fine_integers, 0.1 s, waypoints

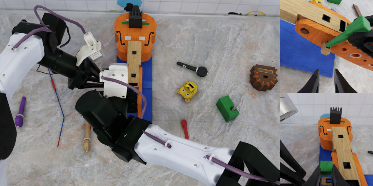R 397 50 166, 95 -4 -32, -3 -100 3, 13. L 410 94 125, -11 -81 -57, -90 -16 40, 18. Camera 1 8 841, 47 -2 -88, 1 -100 2
39665,4974,16646,25161,-28,18074,1292,40986,9404,12517,18413,-12576,5171,1799

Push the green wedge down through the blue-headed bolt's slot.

39469,4572,15445,25112,298,17683,0,40986,9401,12520,18313,-12654,5158,1756
